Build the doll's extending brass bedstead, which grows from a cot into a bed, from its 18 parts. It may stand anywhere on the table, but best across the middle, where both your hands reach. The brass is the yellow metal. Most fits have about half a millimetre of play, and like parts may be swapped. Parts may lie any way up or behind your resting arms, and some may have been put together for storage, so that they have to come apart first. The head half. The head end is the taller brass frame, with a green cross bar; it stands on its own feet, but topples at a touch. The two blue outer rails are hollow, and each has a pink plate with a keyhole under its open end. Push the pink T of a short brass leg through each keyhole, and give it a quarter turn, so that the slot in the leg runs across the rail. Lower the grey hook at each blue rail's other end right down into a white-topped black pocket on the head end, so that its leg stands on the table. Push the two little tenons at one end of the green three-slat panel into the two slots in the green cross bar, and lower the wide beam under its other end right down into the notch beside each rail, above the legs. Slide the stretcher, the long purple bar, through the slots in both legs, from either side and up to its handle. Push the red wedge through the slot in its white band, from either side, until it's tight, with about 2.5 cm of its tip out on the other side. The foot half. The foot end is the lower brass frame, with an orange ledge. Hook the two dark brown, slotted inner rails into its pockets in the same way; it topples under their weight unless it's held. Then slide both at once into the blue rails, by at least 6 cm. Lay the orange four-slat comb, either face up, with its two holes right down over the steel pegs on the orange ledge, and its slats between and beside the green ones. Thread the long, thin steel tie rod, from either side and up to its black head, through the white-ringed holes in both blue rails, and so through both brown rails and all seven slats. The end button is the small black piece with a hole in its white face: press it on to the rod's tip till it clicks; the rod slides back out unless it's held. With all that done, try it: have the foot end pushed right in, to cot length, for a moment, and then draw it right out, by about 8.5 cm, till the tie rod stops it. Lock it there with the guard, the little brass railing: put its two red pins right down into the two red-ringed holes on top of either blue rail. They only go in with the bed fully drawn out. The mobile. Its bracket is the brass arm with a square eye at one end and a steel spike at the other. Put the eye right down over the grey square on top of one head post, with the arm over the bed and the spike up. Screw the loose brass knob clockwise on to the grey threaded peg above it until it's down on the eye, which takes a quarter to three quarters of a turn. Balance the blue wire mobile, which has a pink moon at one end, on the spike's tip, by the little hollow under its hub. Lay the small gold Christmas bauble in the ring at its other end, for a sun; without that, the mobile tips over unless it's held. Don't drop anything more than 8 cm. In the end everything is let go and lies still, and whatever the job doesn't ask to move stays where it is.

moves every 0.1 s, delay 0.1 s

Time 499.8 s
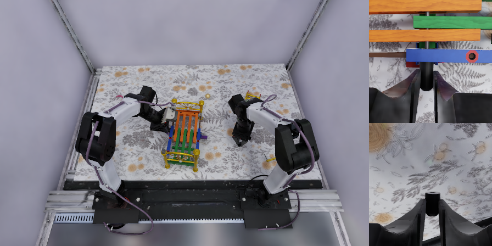C560 R552727354509599507596493473016 L472722370568573490486498401015

R462488514509449522490
R462488515512449521490
R462487515514449521490
R462486516517449521490
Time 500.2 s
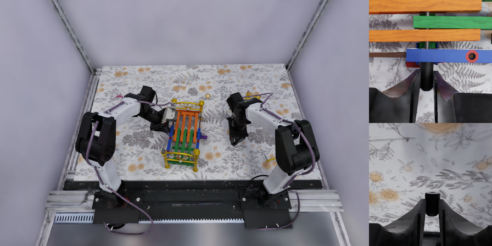C560 R546726355491599509599508510016 L472722370568573490487498401015

R462486515518449521490
R462486515520449521490
R461486514522449521490
R460486514524450521490
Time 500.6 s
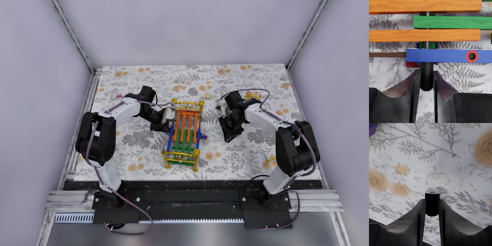C560 R539725358470595511583520552016 L472722370568573490487498401015

R460485513525450521490
R460485512527451521490
R459484511529452521490
R460485510530454521490
